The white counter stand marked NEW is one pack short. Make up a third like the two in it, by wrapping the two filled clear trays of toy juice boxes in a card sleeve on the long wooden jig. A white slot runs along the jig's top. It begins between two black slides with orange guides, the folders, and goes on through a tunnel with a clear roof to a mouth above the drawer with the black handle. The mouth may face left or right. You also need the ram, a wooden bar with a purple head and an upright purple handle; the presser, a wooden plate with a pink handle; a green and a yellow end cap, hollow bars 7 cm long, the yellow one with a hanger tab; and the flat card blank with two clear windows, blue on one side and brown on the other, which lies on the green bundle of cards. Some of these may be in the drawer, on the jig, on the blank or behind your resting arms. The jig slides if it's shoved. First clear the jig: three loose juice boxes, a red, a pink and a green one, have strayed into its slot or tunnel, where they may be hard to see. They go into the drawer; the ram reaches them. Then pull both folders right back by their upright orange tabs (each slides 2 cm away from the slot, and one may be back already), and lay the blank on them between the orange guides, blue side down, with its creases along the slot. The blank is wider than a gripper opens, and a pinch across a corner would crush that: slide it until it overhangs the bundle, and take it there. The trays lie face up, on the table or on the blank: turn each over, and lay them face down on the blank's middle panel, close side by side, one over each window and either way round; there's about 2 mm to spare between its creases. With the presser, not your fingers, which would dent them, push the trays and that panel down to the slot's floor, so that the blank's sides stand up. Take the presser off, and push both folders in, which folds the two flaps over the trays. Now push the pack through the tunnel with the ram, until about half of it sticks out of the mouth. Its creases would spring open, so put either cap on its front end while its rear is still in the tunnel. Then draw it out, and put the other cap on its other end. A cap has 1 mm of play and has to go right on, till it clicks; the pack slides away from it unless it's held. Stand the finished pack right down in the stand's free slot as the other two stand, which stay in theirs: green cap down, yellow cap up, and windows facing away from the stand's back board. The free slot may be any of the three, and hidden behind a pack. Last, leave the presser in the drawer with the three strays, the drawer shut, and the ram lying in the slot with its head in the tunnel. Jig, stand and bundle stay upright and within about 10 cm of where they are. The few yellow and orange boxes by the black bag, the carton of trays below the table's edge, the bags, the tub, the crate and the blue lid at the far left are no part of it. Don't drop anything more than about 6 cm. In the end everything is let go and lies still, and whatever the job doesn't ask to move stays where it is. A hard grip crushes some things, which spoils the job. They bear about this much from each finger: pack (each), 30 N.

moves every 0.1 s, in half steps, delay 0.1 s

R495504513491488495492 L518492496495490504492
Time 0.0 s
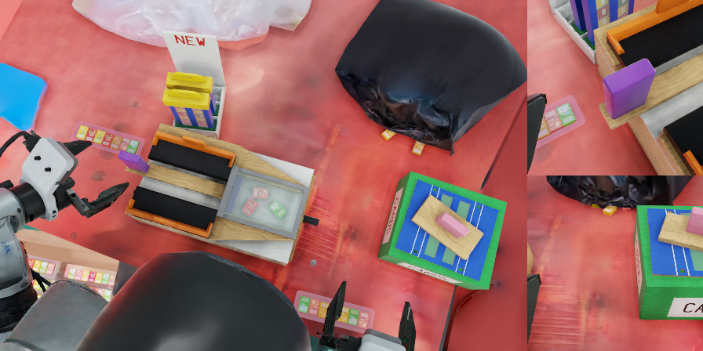C576 R542655247530530590595501469082e513623165 L446656292560557557569500428082e432642225

R492508527483474490492 L535482491488482507492
R486516543469456483484 L551476491480466513484
R485524550457444477484 L552480490470456517484
R482532549449440474484 L541504484460452518485e414424572
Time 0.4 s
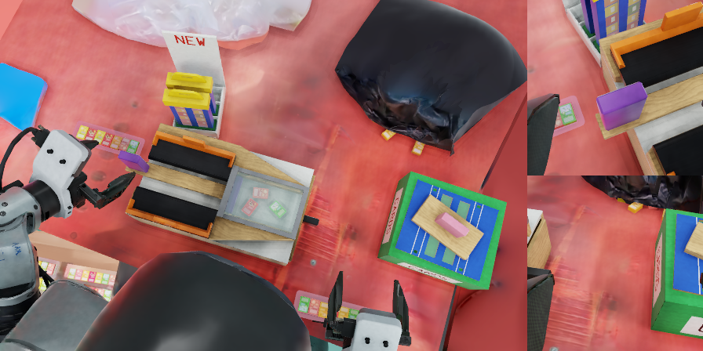C576 R539656254513538592599492489065e522628168 L451652294548562562579500439065e429639228

R483540542448442475484 L520520480455448522492e413390562
R482546534446442476484 L494526485455450522500e422386551
R479546531447442477490 L476534491455446511500
R479552527444442476500 L478528494470458500500
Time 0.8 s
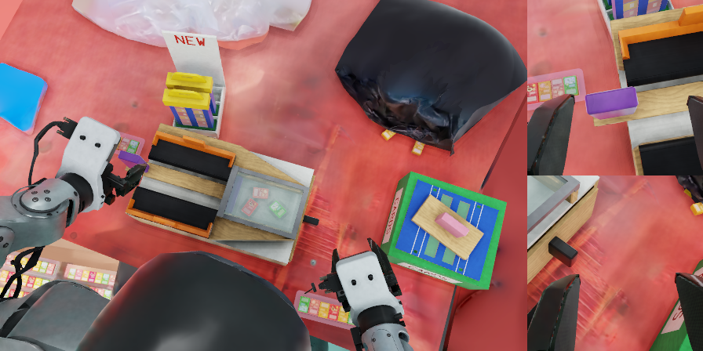C576 R535660264487561578592477533043e545635186 L453655294525577558591503458054e416626237

R480556524444444476500 L490510502489480496500
R481558521445442474500 L499500503498494496500e494480501
R483558521447442473500 L497498503
R485556520449442472500 L499496507
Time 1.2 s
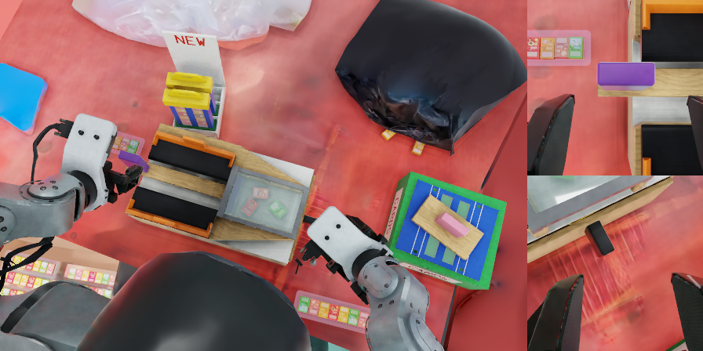C576 R529667270472583548566481572041e558629212 L451658293518583553595499470054e413619239

R484554522449442472500 L499494507
R489544520459452476500 L497498503
R501536517469462479500 L497498503
R510518513485482487500 Le494480502
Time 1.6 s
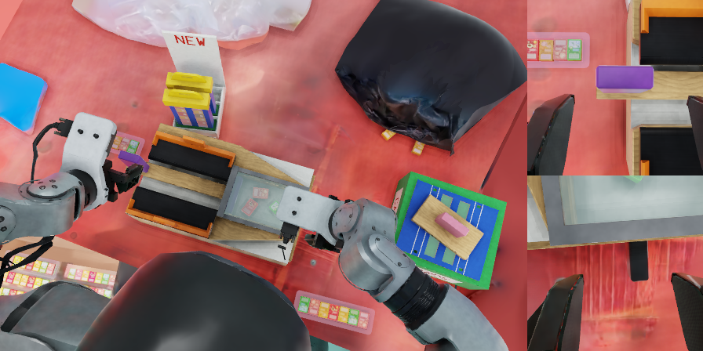C576 R523676272474596511534498594041e557622231 L451658294518582554595498470054e413618239

R514500518497494493500 Le494482501
R513488520505502496500
R511484526507502497500 L503498501
R509482526509504496500
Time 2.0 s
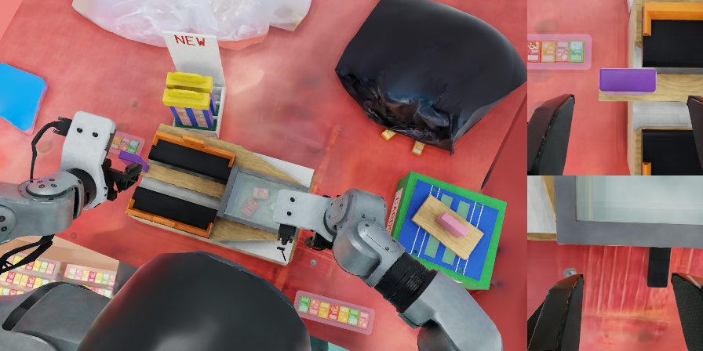C576 R523679271476597502527505596041e555621235 L451657294518582554595499470054e412616239

R509482526509504496500
R507486521506504498500
R504490514
R503496507
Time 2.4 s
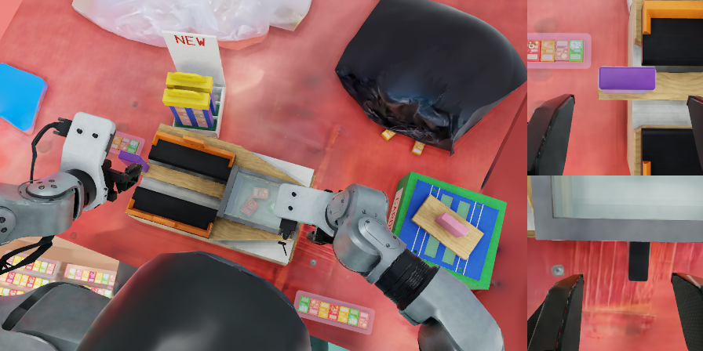C576 R524678274478597505529501596041e555620236 L450658294518582554595499470054e412616239

hold
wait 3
R501512502 L501508506
R499524503 L502518510
R498538501502502499500 L504530514
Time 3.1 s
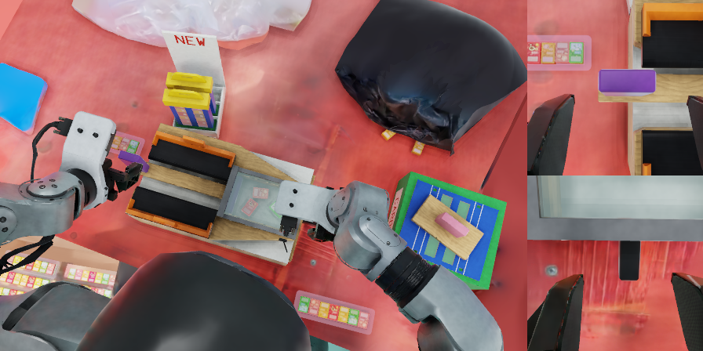C576 R524678275478597506529501596041e554621236 L451658295518582555595499470054e413617240

R498542496 L503534512
R498538496 L500532511
R499530498 L501526506498498501500
R498526496 L500520504
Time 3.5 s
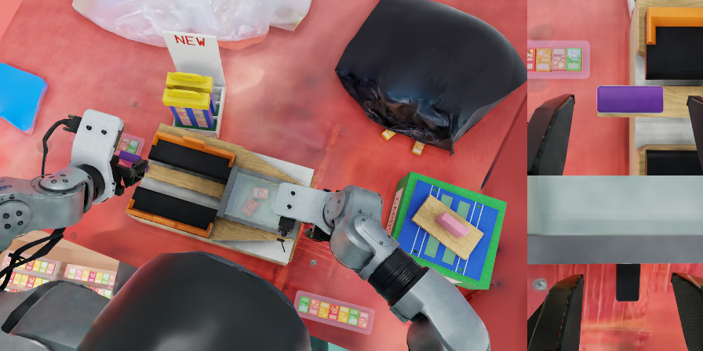C576 R524684275478597507530500595041e553624236 L451663297518582554595499470054e413619241

R498524496 L501516502
R498522494 L501514502
R498520494 L501512502
R499518492 L502510504
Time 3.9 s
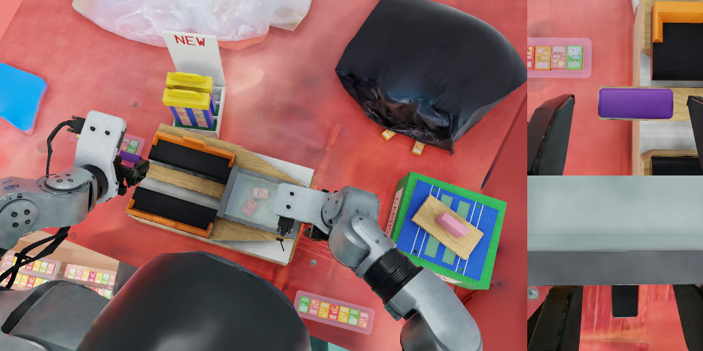C576 R524687276478597507530499595041e551625236 L451665298517582554596499470054e414620242

R497512493498500501492 L502510504
R497510493498500501492 L503512503
R497506493498500501484 L503510501
R497506493498500501484 L502506499499498498492
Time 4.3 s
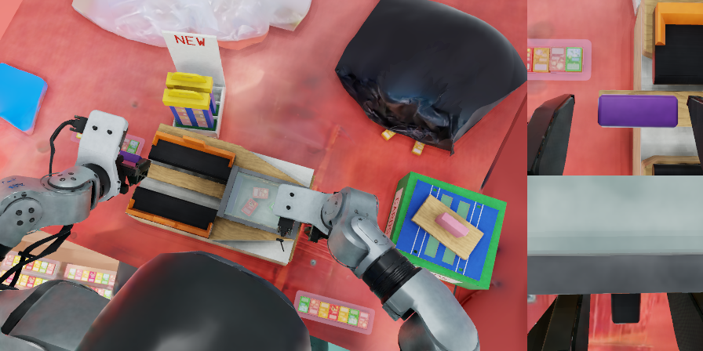C576 R524688276478597508530499595028e551626235 L451667298517582554596500471054e414621243

R497506493498500501484 L502504499499498498492
R497506493498500501487 L502502499499500498484
R498504494500498500489 L502502499499500498484
R499502498500498500491 L502502499499500498484
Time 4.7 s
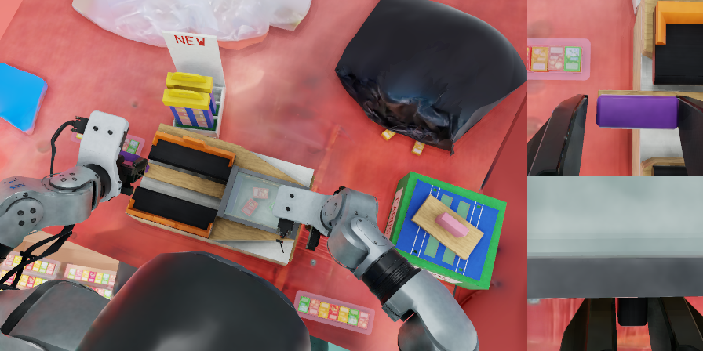C576 R523688275478597507530500595012e551626235 L451667298517582554596499471038e414621242

R499502498500500500495 L500500500500500500484
R499502498500500500495 L500502500500500500492
R499502498500500500495 L500502500500500500492
L500502500500500500492
